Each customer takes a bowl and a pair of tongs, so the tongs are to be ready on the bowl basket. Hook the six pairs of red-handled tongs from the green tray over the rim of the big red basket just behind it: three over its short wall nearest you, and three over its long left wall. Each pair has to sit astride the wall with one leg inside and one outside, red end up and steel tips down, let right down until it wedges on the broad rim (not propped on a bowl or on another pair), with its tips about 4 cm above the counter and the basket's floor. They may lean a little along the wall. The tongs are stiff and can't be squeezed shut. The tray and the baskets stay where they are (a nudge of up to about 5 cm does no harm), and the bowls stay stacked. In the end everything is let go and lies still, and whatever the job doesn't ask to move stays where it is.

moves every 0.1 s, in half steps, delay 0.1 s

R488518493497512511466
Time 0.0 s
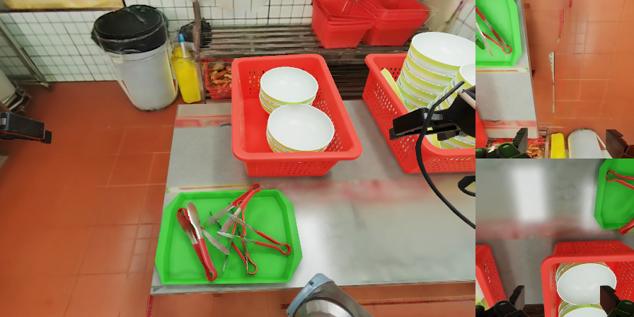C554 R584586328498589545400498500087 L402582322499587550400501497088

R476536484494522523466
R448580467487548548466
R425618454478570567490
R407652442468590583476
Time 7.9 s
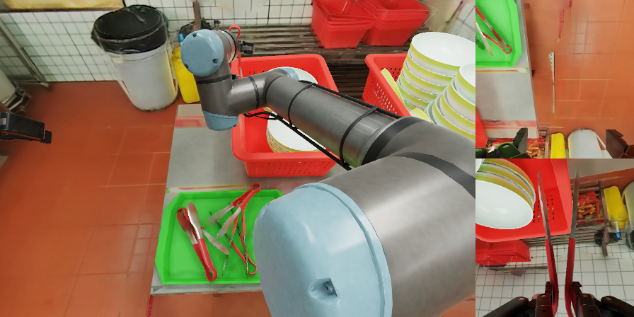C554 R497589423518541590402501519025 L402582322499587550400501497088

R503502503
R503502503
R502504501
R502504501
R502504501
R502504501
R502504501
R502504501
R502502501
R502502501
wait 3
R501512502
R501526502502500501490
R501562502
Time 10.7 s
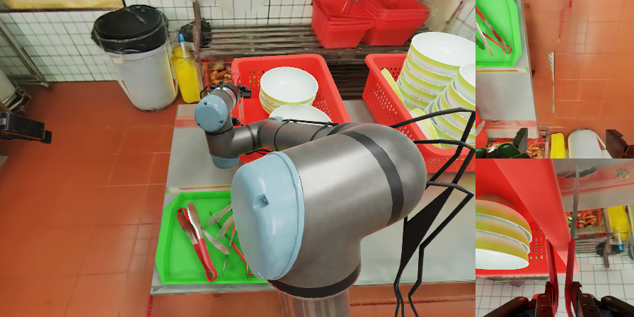C554 R497627423518540590402501519025 L402582322499587550400501497088

R500514500
R502510499
R502506499
R502504499
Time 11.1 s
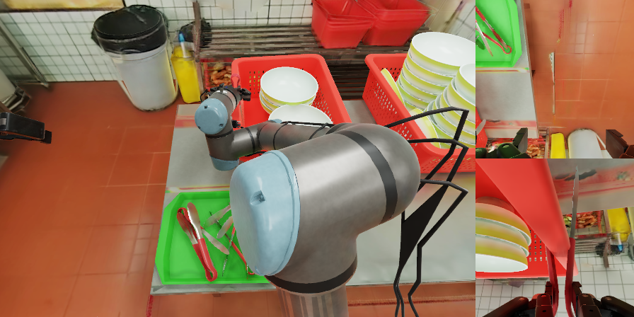C554 R497629423517540590402501519025 L402582322499587550400501497088

R502504499
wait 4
R502502499500500500529
R502502499500500500529
R502502499500500500529
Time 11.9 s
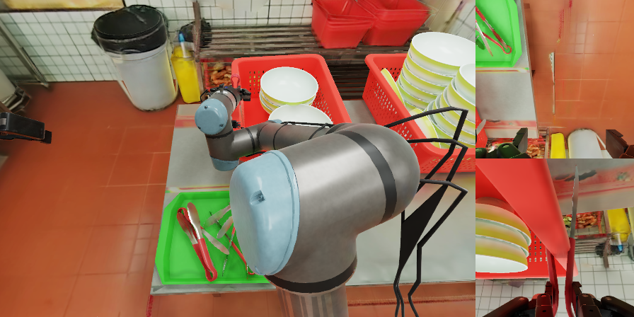C554 R497629423517540590402501518025 L402582322499587550400501497088

R502500499500500500529
R502486493500500500527
R500472485500500500510
R509434462494494481500
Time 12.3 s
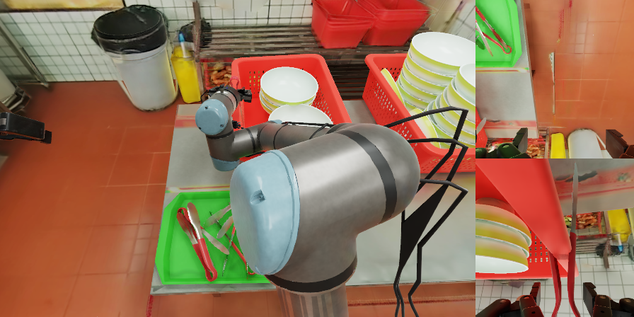C554 R497629423517540590402501518053 L402582322499587550400501497088

R518396440487488464500
R524384413475474432500
R531380395463462405500
R528396377455450384500
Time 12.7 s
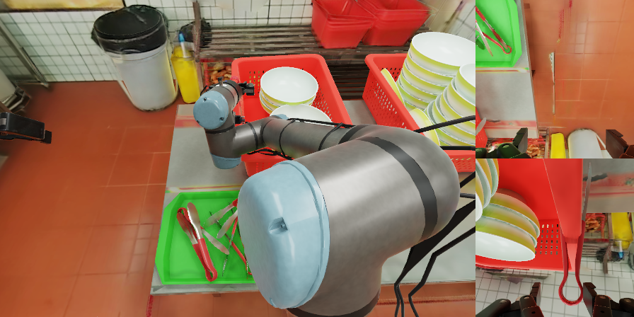C554 R499621418519541589402511515053 L402582322499587550400501497088

R526412365449442373500
R516436353444436369500
R510454347441432367500
R501474337438426370500
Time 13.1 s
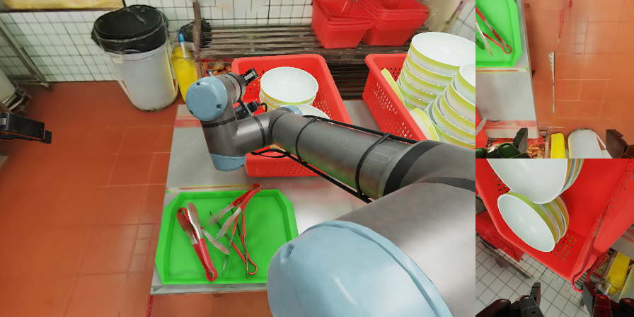C554 R502609402523550584423562484053 L402582322499587550400501497088

R494490328436424371500
R485506319435420373500
R476520311433418376500
R468534303433414380500
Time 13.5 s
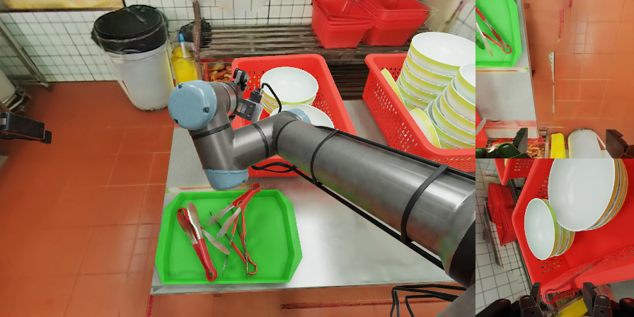C554 R502607381527558577475581448053 L402582322499587550400501497088

R462546296431412383500
R454560290431408387500
R448570286429406390500
R441580284429406396500
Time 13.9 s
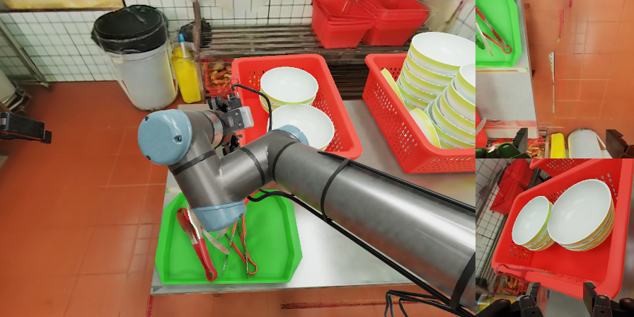C554 R497613357531565569535560428053 L402582322499587550400501497088

R439588282428406400500
R434596286430408406500
R432602289432410412500
R430608294433410418500
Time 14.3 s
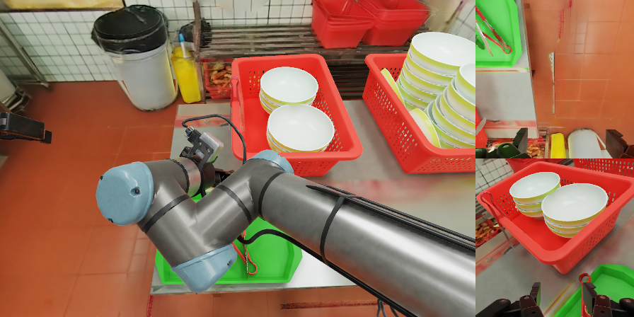C554 R489624332534571561578514439053 L402582322499587550400501497088

R428612296433410422500
R426622301434410426500
R425628305433410430500
R426630317435414436500
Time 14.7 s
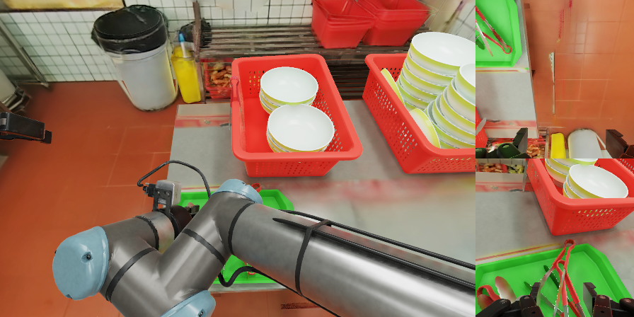C554 R480638307537576554593472475053 L402582322499587550400501497088

R428632330438416439500
R443614365448428451500
R454596397457440461500
R472564433472460475500
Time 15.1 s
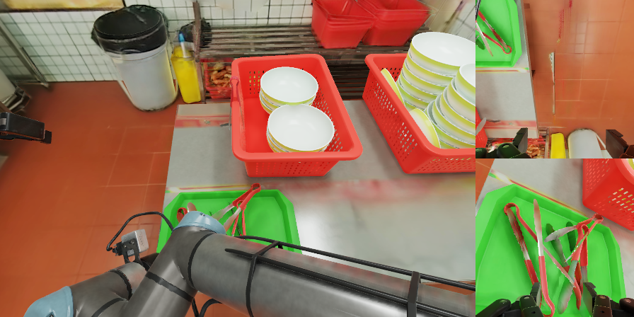C554 R472653287540579547584448516053 L402582322499587550400501497088

R482538460481476485500
R489520478489488493500
R495508489494494495500
R496504495
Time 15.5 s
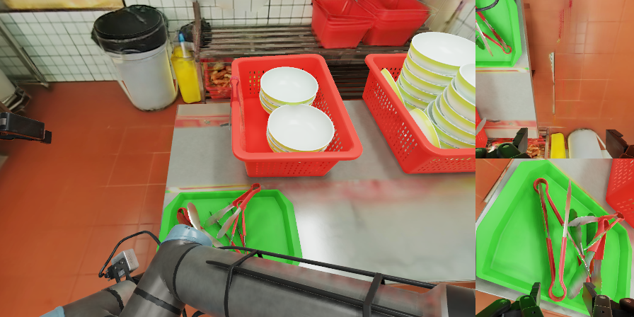C554 R469659281540580544576444532053 L402582322499587550400501497088

hold
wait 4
R507516508
R516534520501500502500
R530564537
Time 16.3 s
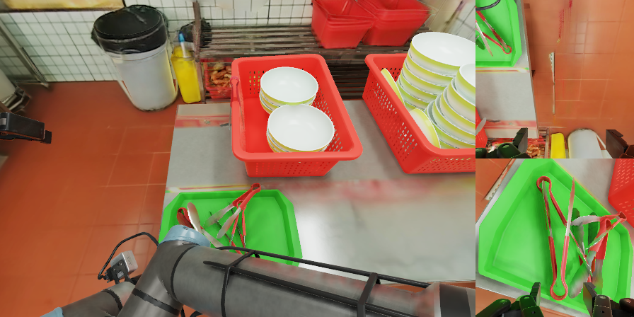C554 R469660281541580544576444533053 L402582322499587550400501497087

R544586549
R545588551
R544584547
R534564536
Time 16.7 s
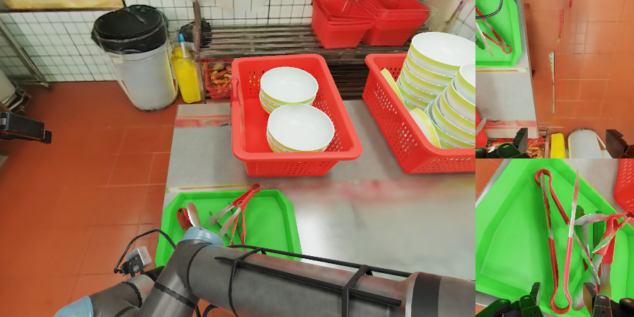C554 R473669286540581544576444533053 L402582322499587550400501497087

R525546526
R517528516
R511516509
R507510504
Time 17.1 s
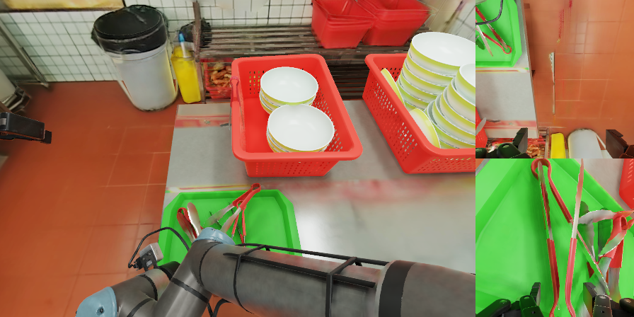C554 R476675289540581544576444533053 L402582322499587550400501497087

R505504503
R502502501
hold
hold
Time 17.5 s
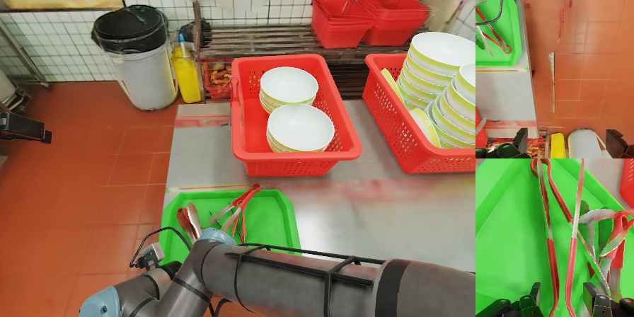C554 R476676290540581544576444533053 L402582322499587550400501497087

R502502501501500502460
R502500501501500502460
R502500501501500502460
hold
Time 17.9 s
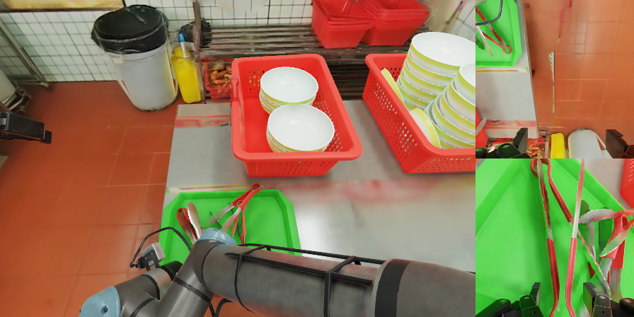C554 R476676290540581544576444533048 L402582322499587550400501497087

R501498502500500500460
R500498500500500500472
R500492500500500500475
R500486500500500500475
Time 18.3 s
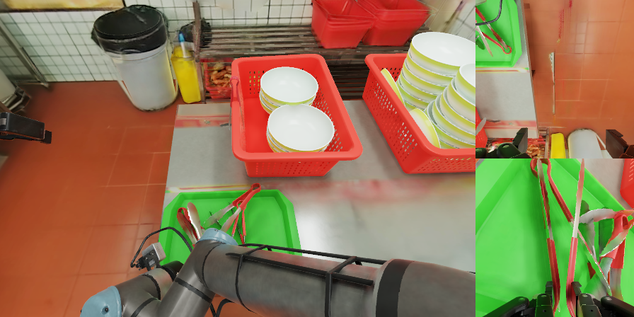C554 R477676290540581544576444533024 L402582322499587550400501497087

R501468502500500500475
R502452501
R503430503
R505414503
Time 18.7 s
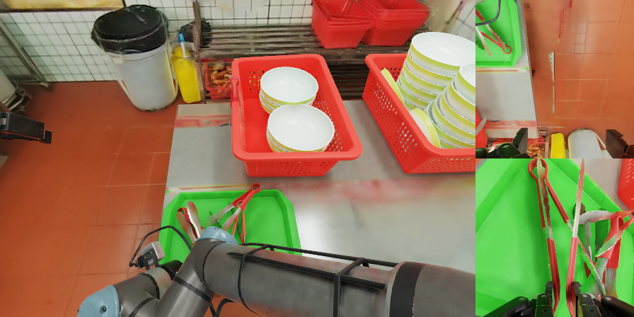C554 R477673290540581544576444534024 L402582322499587550400501497087

R503392503501502504490
R503374503503504510490
R509352516512520538490
R515334529521536569490
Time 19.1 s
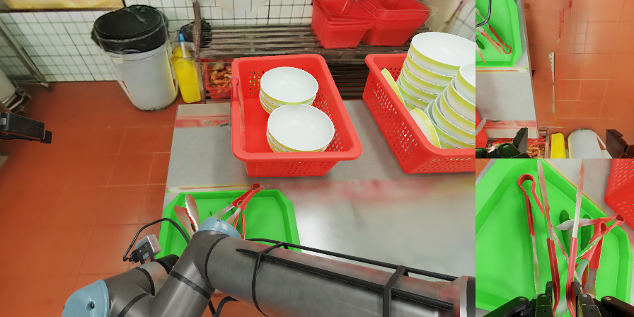C554 R477661290539581544577446533024 L402582322499587550400501497087

R527314548522554596490
R535302562524566614490
R545296579515576625490
R549296588508580631490
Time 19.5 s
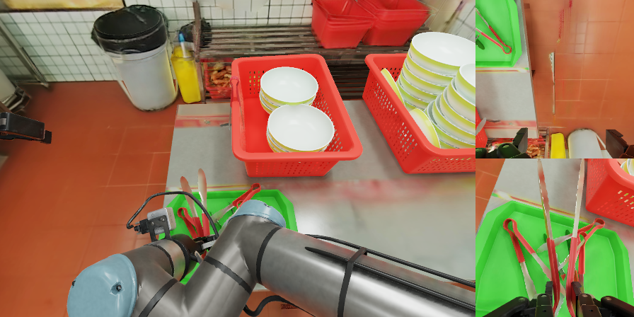C554 R480640295518587545596474512024 L402582322499587550400501497087

R554304597496582633490
R558312604488584633490
R562328609475582633490
R565342612466580631490
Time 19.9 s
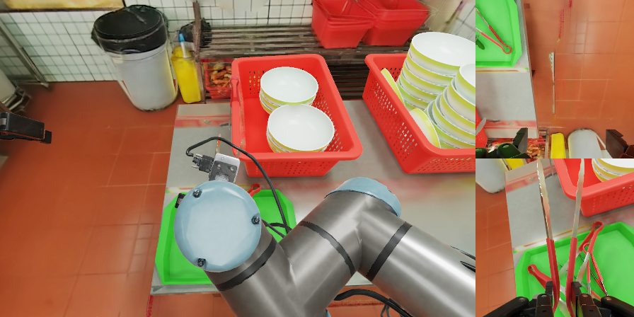C554 R486617307484588544593528477024 L402582322499587550400501497087

R567362618453578629490
R570378621442574628490
R574396628431568625490
R578410633422564624490
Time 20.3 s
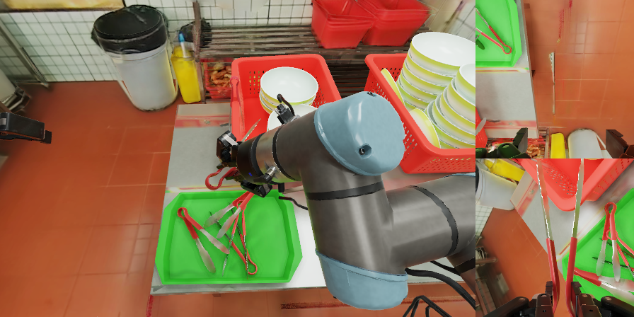C554 R494601321452579539554561443024 L402582322499587550400501497087

R582428640413558620490
R586444647404552617490
R589460651399544608479
R590472653397536602486
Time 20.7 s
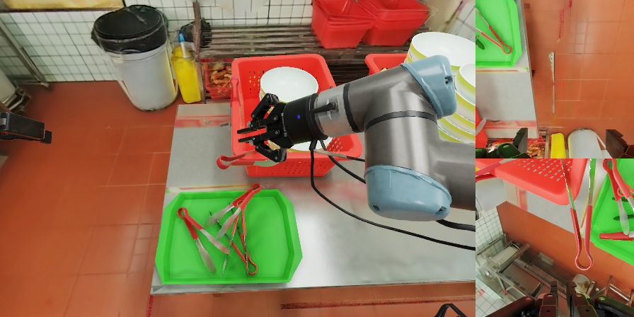C554 R502593336425560528507550414009 L402582322499587550400501497087

R579480631415526580495
R500500500500500500500
R500500500500500500500
R487504477515496487500
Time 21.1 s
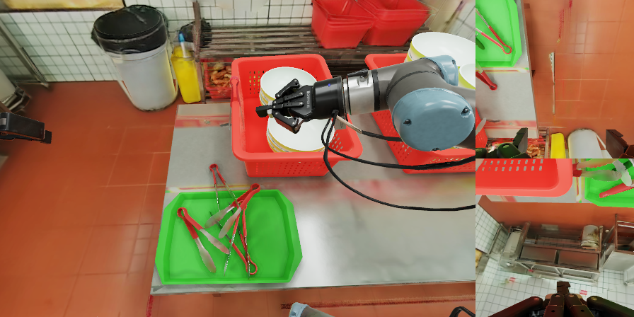C554 R510590350411542520486519403000 L402582322499587550400501497087

R488502481512498490500
R493502490507498494500
R496500495
R499500496
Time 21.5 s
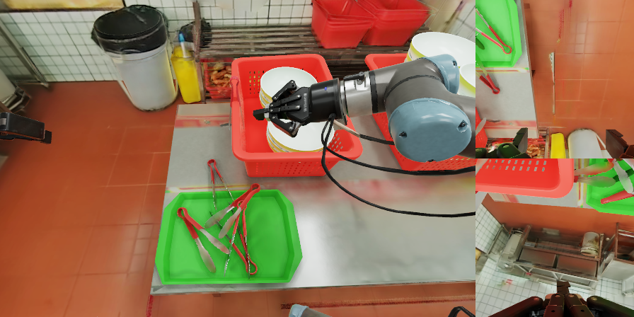C554 R509591348413545522489525404000 L402582322499587550400501497087

hold
hold
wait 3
R489514512491504497540
R476526524479506494540
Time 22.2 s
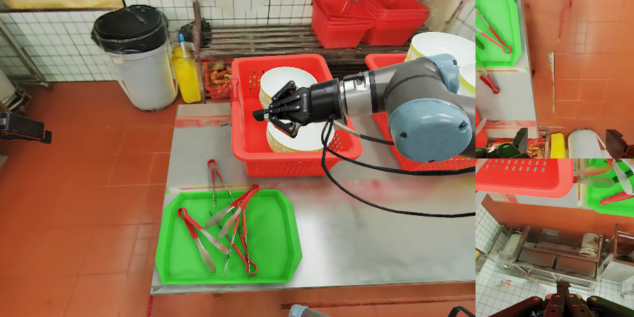C554 R509591347413545521489525404000 L402582322499587550400501497087

R446560550454514480540
R421586572432522468540
R397616594410534450540
R380638607395544436535
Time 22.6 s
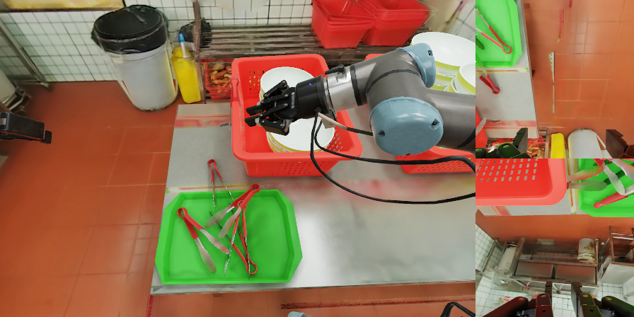C554 R504596352418554517486510401033 L402582322499587550400501497087

R373656618389556423521
R369668621390566412521
R373680620397576401515
R380690615406580395505
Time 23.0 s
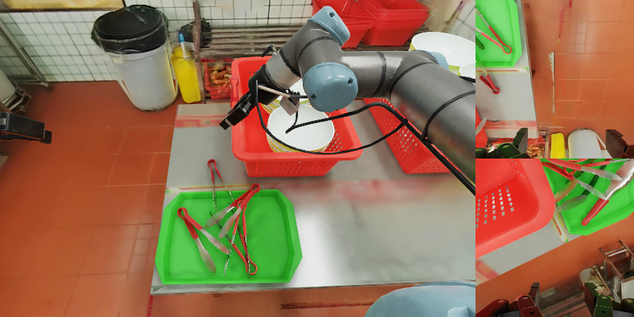C554 R489614365440580500464472411058 L402582322499587550400501497087

R397702608418584389500
R412712604429586383500
R437716590446580389500
R460716577458572396500
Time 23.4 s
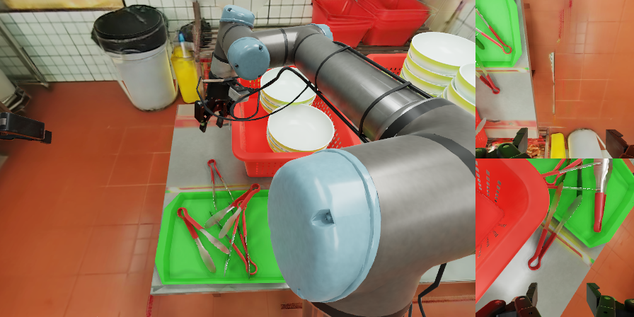C554 R478633378473594482428467438061 L402582322499587550400501497087

R481682556473554416500
R497650539483540436500
R503602522490524459500
R503564511495514476500
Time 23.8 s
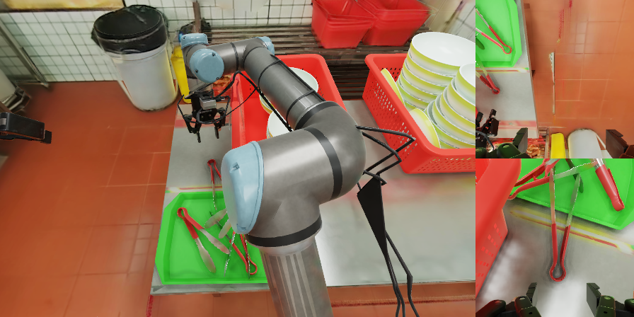C554 R473659387507595468406496467061 L402582322499587550400501497087

R502536506497508489500
R501520502498504494500
R500512500
R500508500
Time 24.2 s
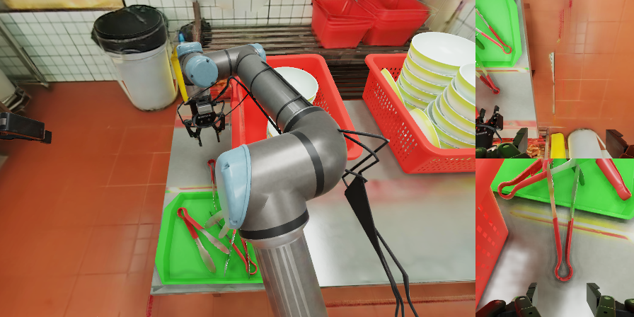C554 R474664388512593466404502471061 L402582322499587550400501497087

R499506498
R499506498
R498506499
R498506499
R498506499
R500506500
R500504500
R500504500
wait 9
R499522490
R499542482496500501500
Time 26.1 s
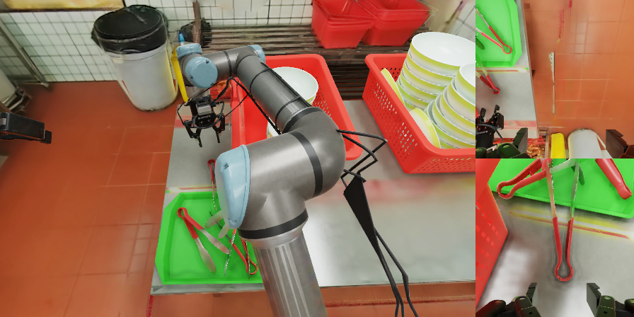C554 R474665388513593466404503471061 L402582322499587550400501497087

R500578466
R499602454495500504500
R503602453
R504596457
